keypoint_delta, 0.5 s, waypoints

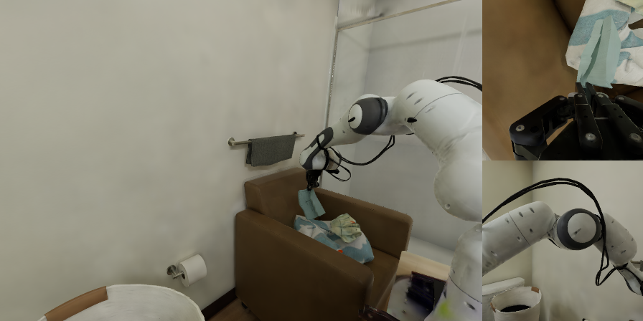R 394 434 1143, -2 92 39, 12 39 -91, 9. Camera 458, 0 24 97, 100 -1 0

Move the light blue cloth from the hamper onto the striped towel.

R505615404501502495498496511
